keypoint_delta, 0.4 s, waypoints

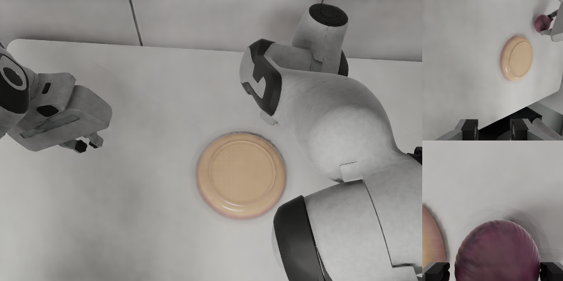R 174 964 459, -10 98 -15, 66 18 73, 78. L -220 791 301, 56 79 -25, 82 -57 1, 28. Camera 1015, 0 93 36, 100 0 0

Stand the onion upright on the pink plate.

R503509504499500508491498499 L501500500502498500495503500
